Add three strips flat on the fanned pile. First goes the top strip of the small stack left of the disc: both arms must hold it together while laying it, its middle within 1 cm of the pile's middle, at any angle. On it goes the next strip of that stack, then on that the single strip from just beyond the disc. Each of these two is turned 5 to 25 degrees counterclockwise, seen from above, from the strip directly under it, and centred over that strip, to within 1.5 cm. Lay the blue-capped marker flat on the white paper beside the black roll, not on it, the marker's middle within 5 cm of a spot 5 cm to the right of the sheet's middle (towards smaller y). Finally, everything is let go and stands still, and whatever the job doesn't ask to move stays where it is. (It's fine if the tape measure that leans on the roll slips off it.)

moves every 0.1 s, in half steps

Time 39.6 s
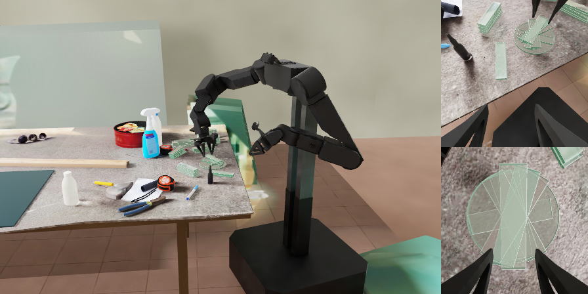C520 R485695744519595475422500438051e486610819 L538673698430566528538501592053e641664656

R500490500
R500478500
R501468498
R498454476498506499500
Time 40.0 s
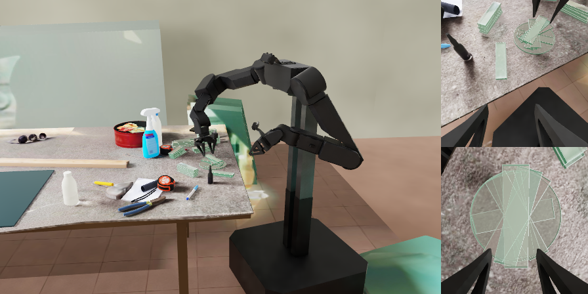C520 R486693744521595476421502439053e485610818 L538673698430566528538501592053e641664656

R492442457496512501500
R489444438493514502494
R492448429494514500493
R495452421494512500495
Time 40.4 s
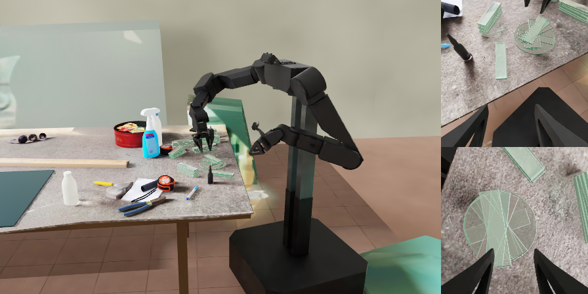C520 R483685735518595473413503451047e483608815 L538673698430566528538501592053e641664656

R491458420493516502500
R489466419493520502500
R491470420491518501500
R490474417491518501500
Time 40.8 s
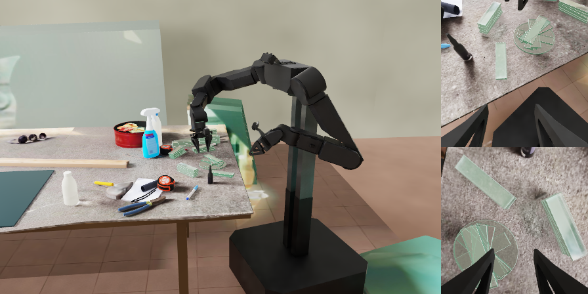C520 R480681720513594468406501465046e480610807 L538673698430566528538501592053e641664656

R486478421494520500500
R485484424494520498500e491528454
R483486424494522500500e494532453
R484490422492526497500
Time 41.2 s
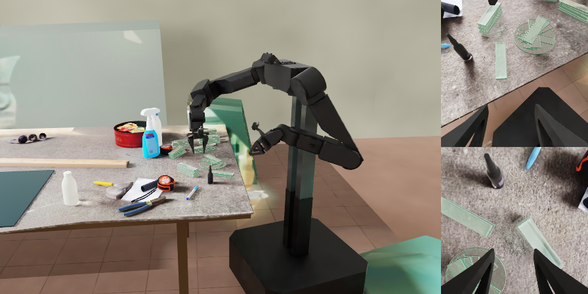C520 R475678706505593464402499482046e478614798 L538673698430566528538501592053e641664656

R492496429495522496500
R489492426494522498500
R487492425494522498500
R491494426494522498500
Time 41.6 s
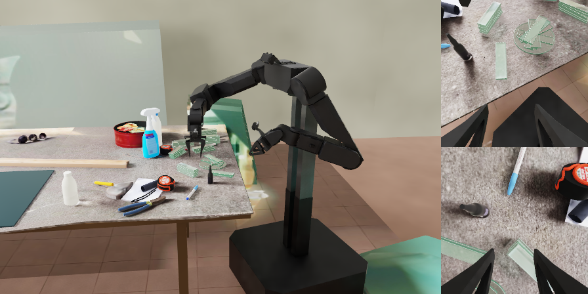C520 R472677691499592461400499499046e477618787 L538673698430566528538501592053e641664656

R493500427494522498500
R493504425494522498500
R493506427494522498500
R496514428496518499495e513536435
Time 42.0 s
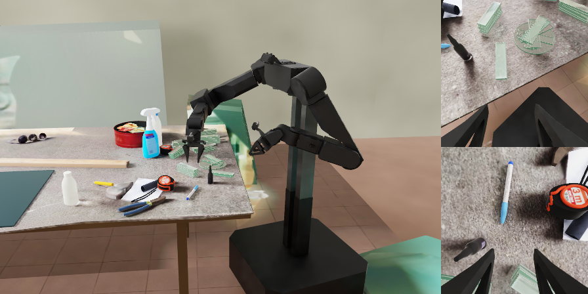C520 R469678677493591459401499515046e477622775 L538673698430566528538501592053e641664656

R499522432496516501495e517538436
R504530437497518497500
R504520461498510499500
R503516469497506501500
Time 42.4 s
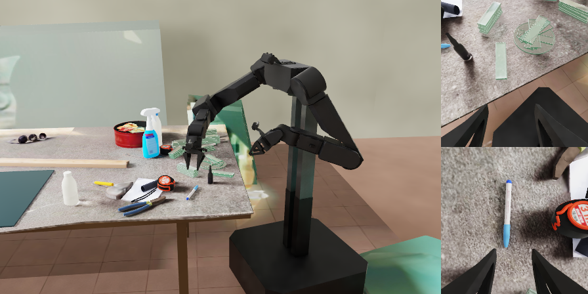C520 R470682667490590458403500524042e480628764 L538673698430566528538501592053e641664656

R503518475500506500500
R507526475501506498500
R512518473
R509516480500502500500
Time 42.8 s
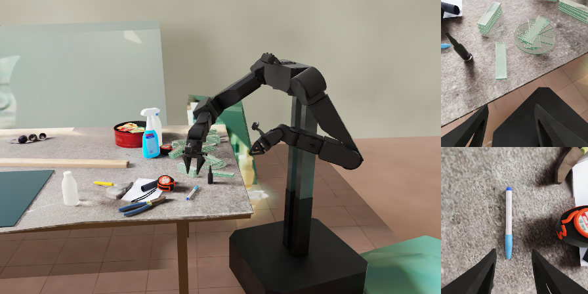C520 R470685662489590458404501528042e482629759 L538673698430566528538501592053e641664656

R504514489
R507514488500502500500
R509514486
R509514486498502499500
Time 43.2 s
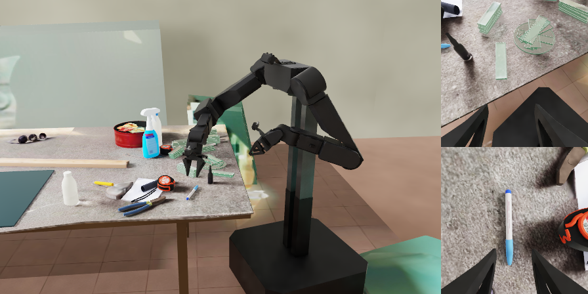C520 R470687660488590458405501530042e482630757 L538673698430566528538501592053e641664656

R507512488
R507508494
R504502495
R506500496
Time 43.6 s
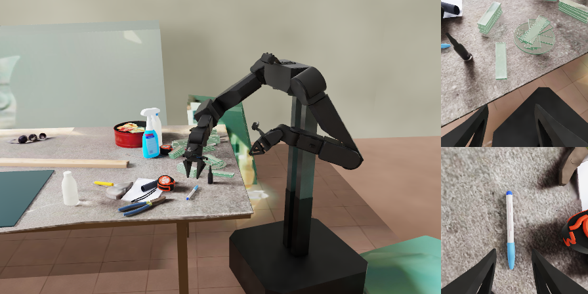C520 R471689659488590458405501531042e483631756 L538673698430566528538501592053e641664656

R506500496
R505500498
R505500498
R505500498
R505500498
R505500498
R503500497
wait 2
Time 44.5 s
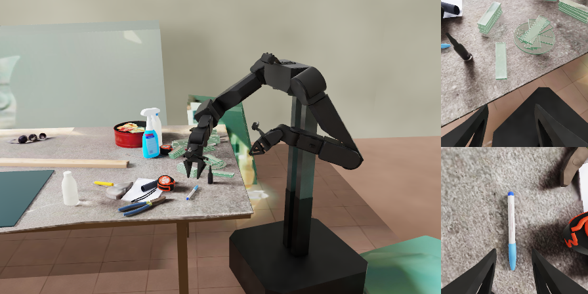C520 R471689659488590458405501530042e483631756 L538673698430566528538501592053e641664656

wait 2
R502512501
R502524501
R503540503
R501546504
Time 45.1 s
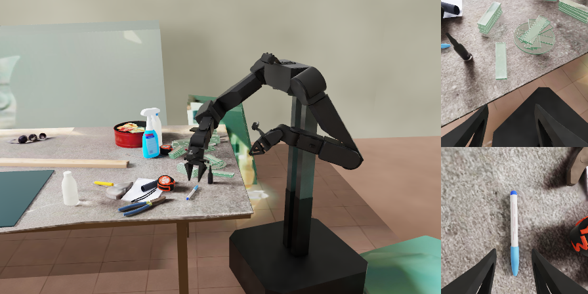C520 R472693658488589457404501530042e484633755 L538673698430566528538501592053e641664656

R497542508
R495524507
R492518504
R493516502
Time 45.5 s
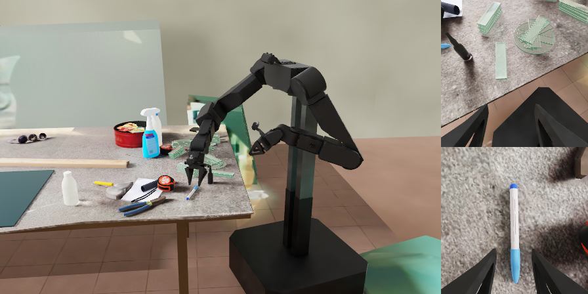C520 R472697659488590457405501530042e486635754 L538673698430566528538501592053e641664656

R495522502
R496524505
R496522505
R494520504
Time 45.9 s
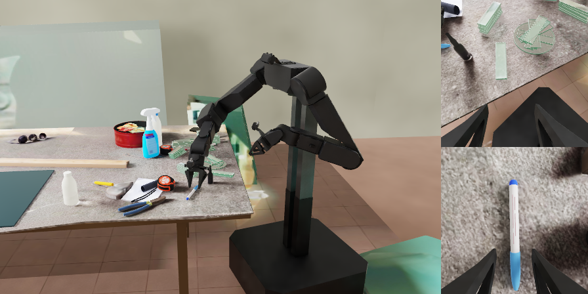C520 R472701659488590457405501530042e486636754 L538673698430566528538501592053e641664656

R494516504
R494512504
R497506503
R495504502
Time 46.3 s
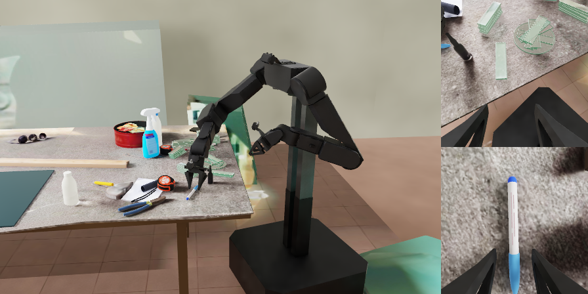C520 R472702659488590458405501530042e487636753 L538673698430566528538501592053e641664656

R497502501
R497502503
R497502503
R497502503
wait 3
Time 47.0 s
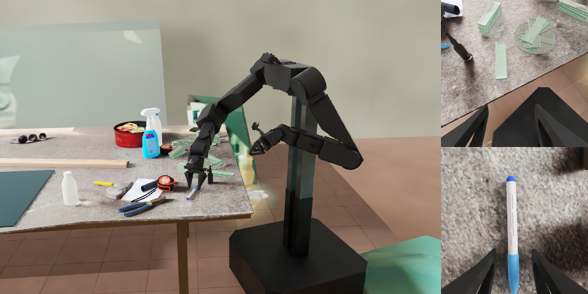C520 R472702659487590458405501530042e487636753 L538673698430566528538501592053e641664656

R500500500500498500464
R500500500500500500464
R497500501501500503478
R500500500499500502495
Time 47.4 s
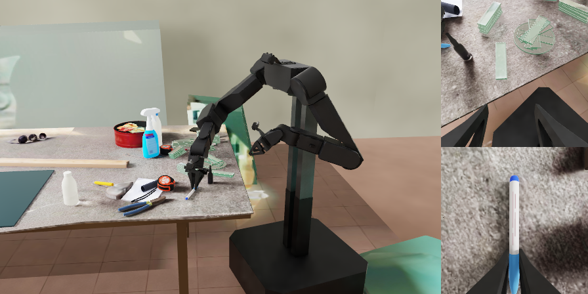C520 R472702659487590458405501530011e487636753 L538673698430566528538501592053e641664656

R500500500500500500495
R500500500500500500495
R500474500
R500450500
R490414498
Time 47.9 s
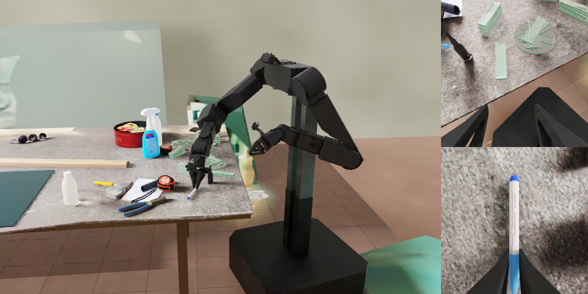C520 R474700660489591460405501530011e486635754 L538673698430566528538501592053e641664656

R472388500493502502490
R436394506489510507490
R427420514487512506490
R437454520490512503490
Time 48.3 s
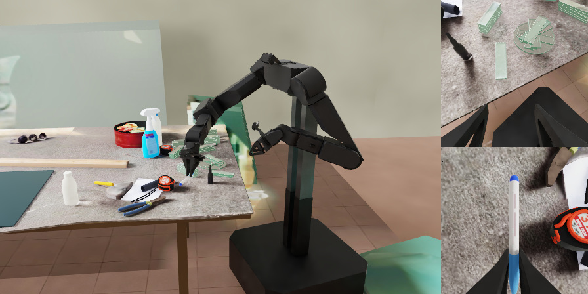C520 R466687662485589458406501535011e482630758 L538673698430566528538501592053e641664656

R432470524492514504490e494496528
R420472522490516505490e494496523
R419482524492518505490
R415494535494520504490
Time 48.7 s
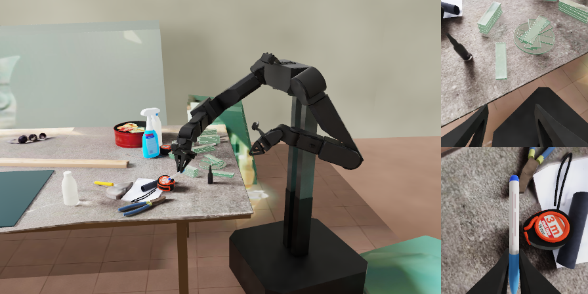C520 R455684664479586454410501543011e482630761 L538673698430566528538501592053e641664656

R410494535494520504490
R416490533494518504490
R411486533494518504490
R407482532492520504490
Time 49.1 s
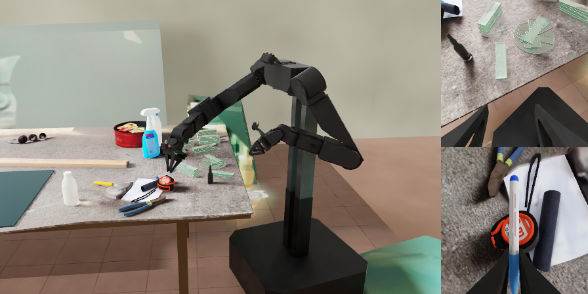C520 R442685669473584453414501551011e481629763 L538673698430566528538501592053e641664656

R409480533493520506490
R411490533493520506490
R416498531493518506490
R419500530494518504490
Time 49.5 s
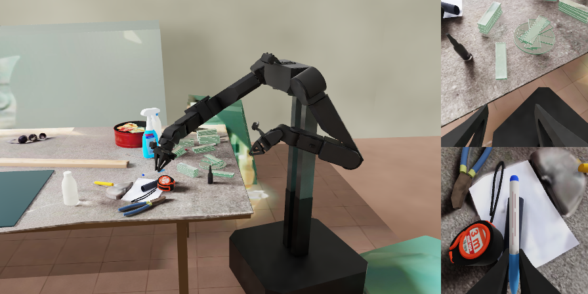C520 R428687675465582454420500560011e480628763 L538673698430566528538501592053e641664656

R444492520497512503490
R459492506496508501490
R470496493495504502490
R469500497495508502490e503500480
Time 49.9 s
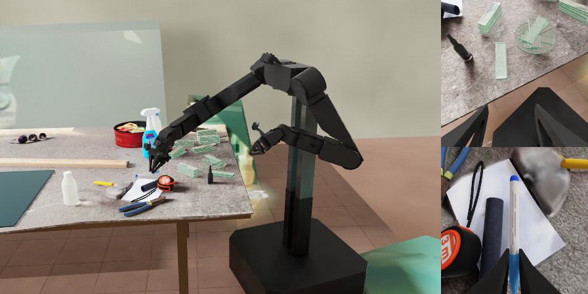C520 R422690677463581455423500564011e480627761 L538673698430566528538501592053e641664656

R470498502497506503490e504500484
R475500504496506501490
R480502503
R483500500
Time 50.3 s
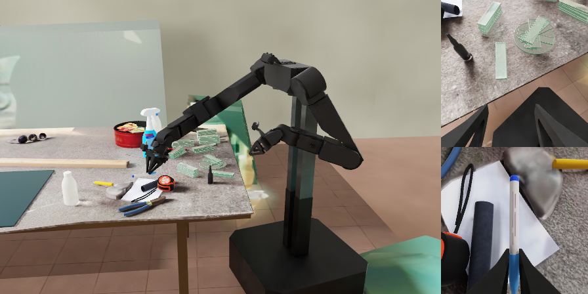C520 R418692678461580455424501566011e481628759 L538673698430566528538501592053e641664656

R484500498497504501490
R482498498497504503490
R484496498
R488492498
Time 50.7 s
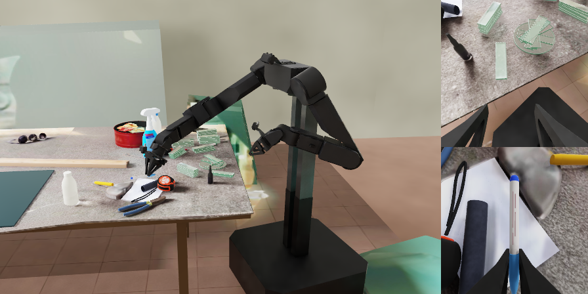C520 R417695679460580455425501567011e481628757 L538673698430566528538501592053e641664656

R491486497
R492482493
R493482491
R493482491
R492482493
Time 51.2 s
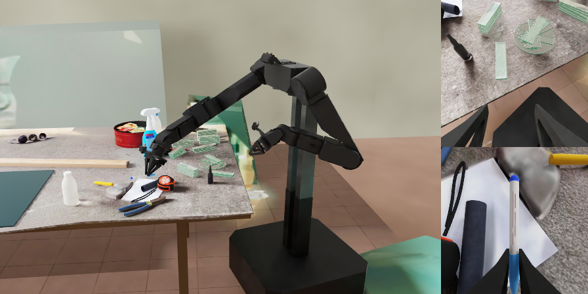C520 R416694679460580455426501567011e481628757 L538673698430566528538501592053e641664656

R494486493
R497492497
hold
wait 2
R503510499500500500507
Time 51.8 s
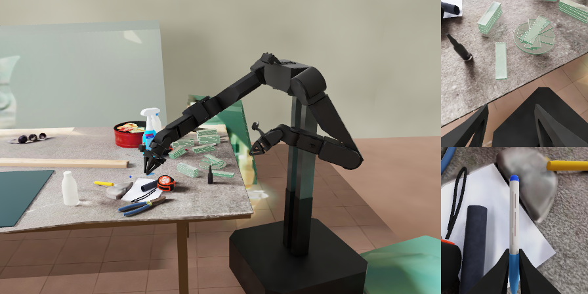C520 R416693678459579454426501567011e481627757 L538673698430566528538501592053e641664656

R503518499
R506532500
R506538507
R505540510
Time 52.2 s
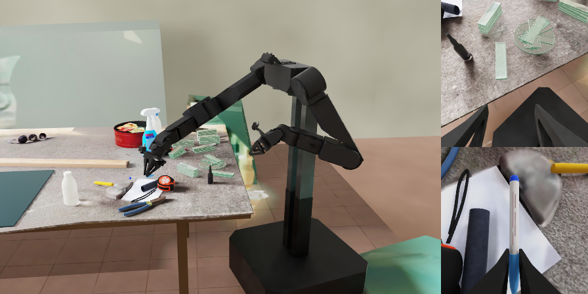C520 R415694677459578453425501567012e482627754 L538673698430566528538501592053e641664656

R502530511
R504530512
R505530510
R507534511
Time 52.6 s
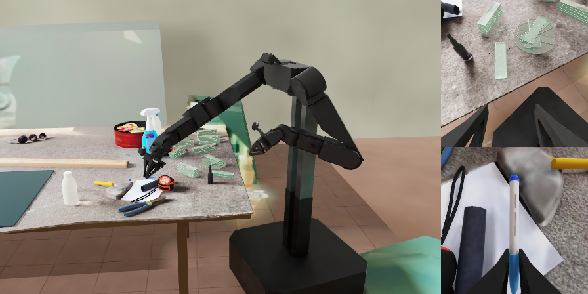C520 R415697677458578453426501567012e482627752 L538673698430566528538501592053e641664656

R507534509
R507534509
R507530511
R506524513
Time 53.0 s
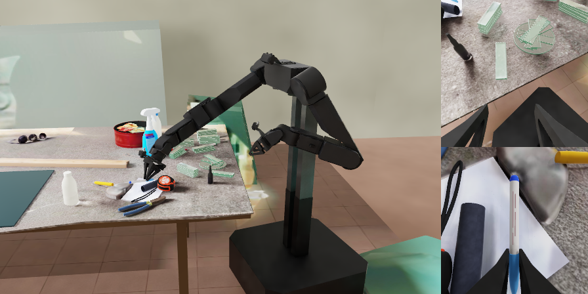C520 R415699676458578453426501567012e483627750 L538673698430566528538501592053e641664656

R504518512
R505518510
R505518510
R505518510
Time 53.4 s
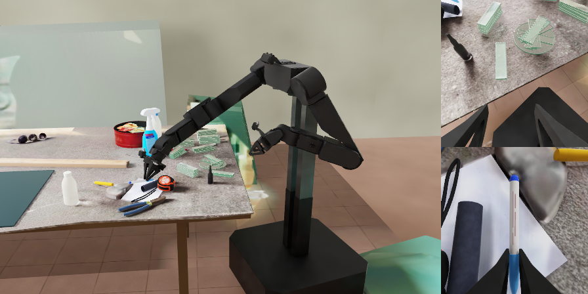C520 R415700677458578453426501567012e483627750 L538673698430566528538501592053e641664656

R506514507
R507512505
R507512505
R506510502
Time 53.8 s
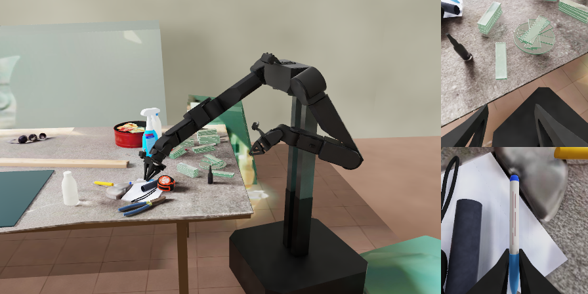C520 R415700677458578454426500567012e483628750 L538673698430566528538501592053e641664656

R505510504
R505508504
R503508503
R504508501
R503508503
R503504503501502498521
R502502501501502498521
R497490497500500500514
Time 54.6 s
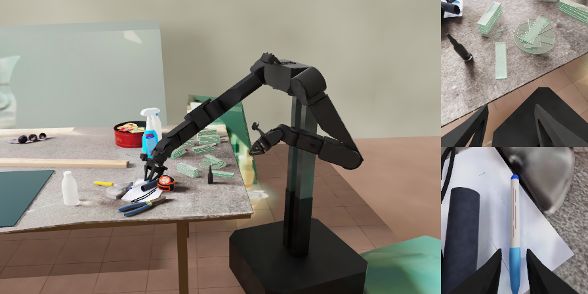C520 R417703678459579455426501567030e483629750 L538673698430566528538501592053e641664656

R488470491
R488458491
R488444493
R491428495494498504500
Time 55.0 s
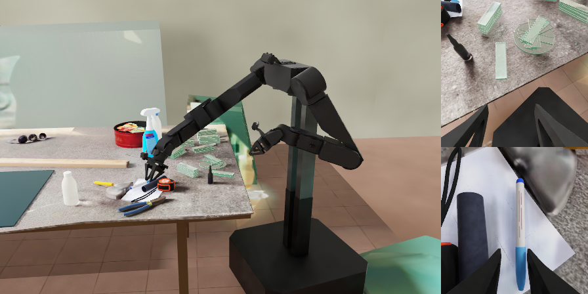C520 R418700678460581456426500567031e483629753 L538673698430566528538501592053e641664656

R491422507494498504500
R500412523492498504500
R510406531492498504500
R517412536490496505500
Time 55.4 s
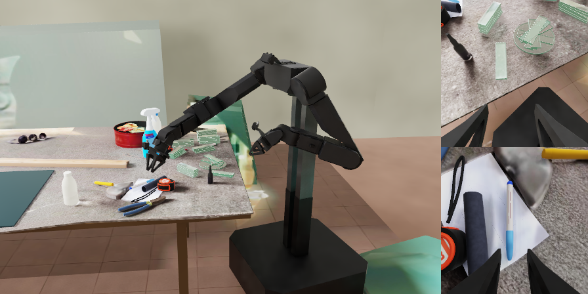C520 R419690685460581457427499568031e481630767 L538673698430566528538501592053e641664656

R515426533490496505500
R515440529492496504500
R508454514495498502500
R502456511493500502500
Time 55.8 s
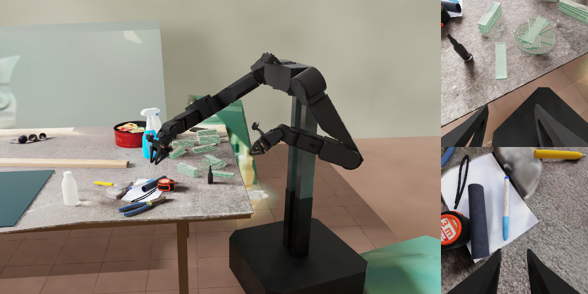C520 R423684691460580456426499567031e481630778 L538673698430566528538501592053e641664656

R500458513493500502500
R499460521
R494466523
R496466516e504502525
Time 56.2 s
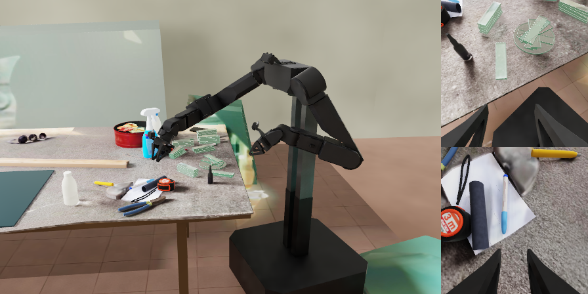C520 R424682695460580456426500567031e481630783 L538673698430566528538501592053e641664656

R498466510e503502520
R496466511494500504500
R493464514
R491464514
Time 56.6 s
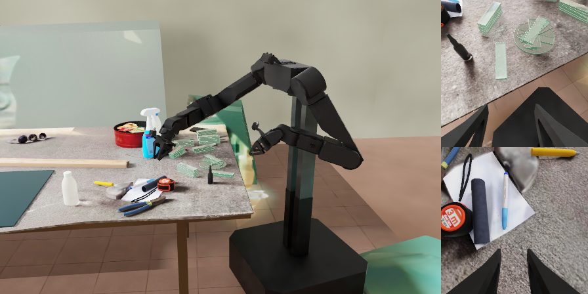C520 R425681697460580455425501567031e482631786 L538673698430566528538501592053e641664656

R491468507
R491472501
R491474501
R489474500
R489474500
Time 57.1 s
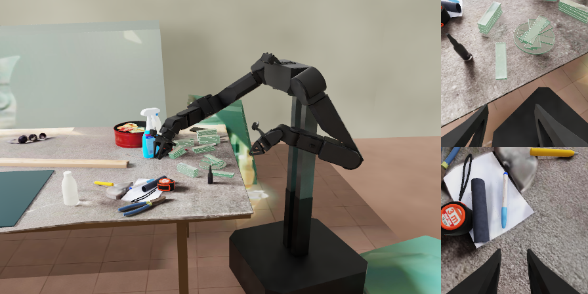C520 R426680697460580455425501567031e482631787 L538673698430566528538501592053e641664656

R489472502
R489476502
R491482501
R496490499
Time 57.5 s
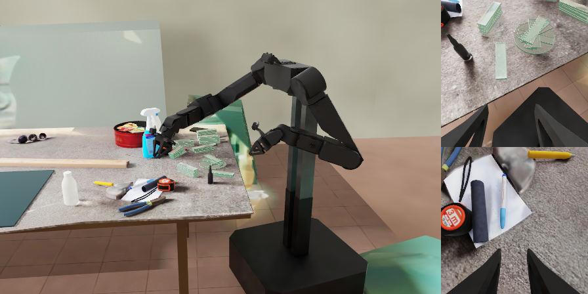C520 R425679698460579454426501567031e482631787 L538673698430566528538501592053e641664656

R497490497
R496490499
R496492499
R496494499
hold
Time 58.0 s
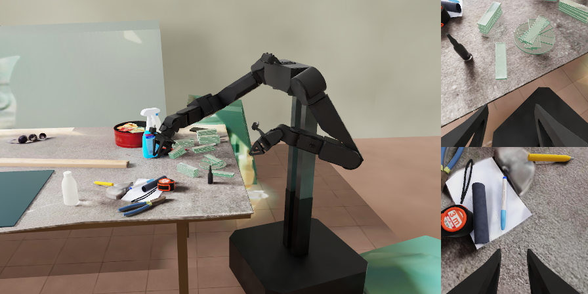C520 R425678698459579454426501567031e482631787 L538673698430566528538501592053e641664656

hold
hold
hold
hold
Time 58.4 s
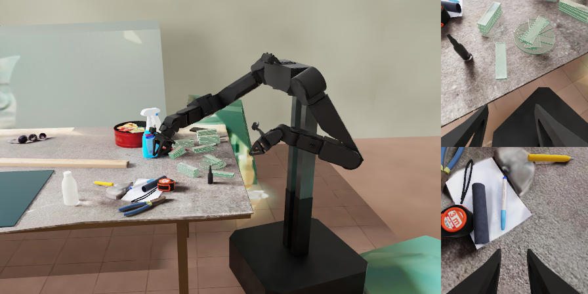C520 R425678698459579454426501567031e482631787 L538673698430566528538501592053e641664656

hold
hold
hold
hold
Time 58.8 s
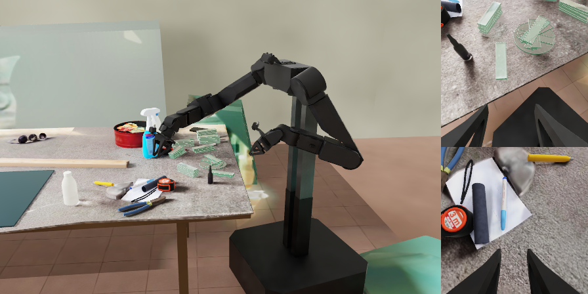C520 R425678698459579454426501567031e482631787 L538673698430566528538501592053e641664656

hold
hold
hold
hold
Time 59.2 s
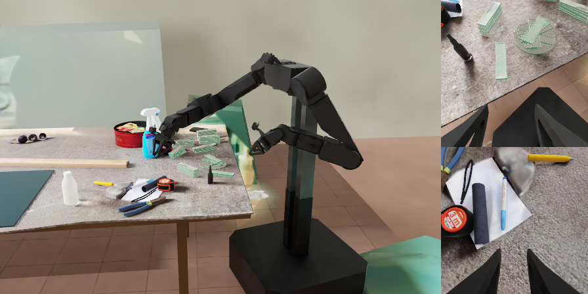C520 R425678698459579454426501567031e482631787 L538673698430566528538501592053e641664656

done
